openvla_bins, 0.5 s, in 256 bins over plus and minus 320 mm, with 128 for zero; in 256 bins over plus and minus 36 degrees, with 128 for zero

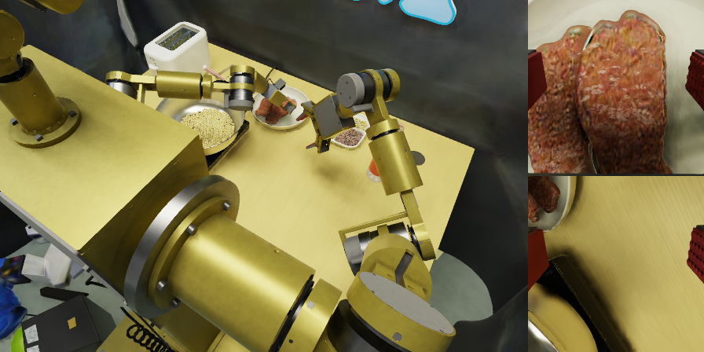R 118 -125 992, -34 15 93, 33 94 -3, 77. L 66 -262 1195, 35 1 94, 71 66 -27, 78. Camera 863, 0 -58 -81

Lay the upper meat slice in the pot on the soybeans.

128 128 128 128 128 128 241 128 132 134 128 128 128 240
